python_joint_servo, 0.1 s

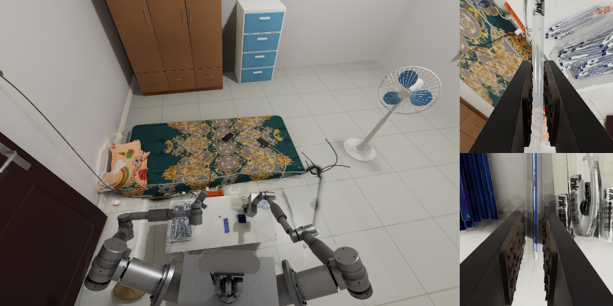R joints 141 -106 -79 -18 23 57 -81, 508 -127 15, 1 26 -96, 100 -5 0, 12. L joints 47 84 -32 -105 -18 98 35, 439 205 306, 46 12 -88, -80 49 -35, 7. Camera -87 4 1498, 62 1 -79, 3 -100 1
right.servo_j([2.468, -1.855, -1.375, -0.307, 0.393, 1.003, -1.412])
right.gripper.move(0.012)
left.servo_j([0.829, 1.464, -0.550, -1.839, -0.315, 1.719, 0.610])
left.gripper.move(0.007)

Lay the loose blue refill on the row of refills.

right.servo_j([2.460, -1.858, -1.379, -0.321, 0.388, 1.002, -1.405])
right.gripper.move(0.011)
left.servo_j([0.822, 1.482, -0.549, -1.824, -0.323, 1.723, 0.605])
left.gripper.move(0.004)
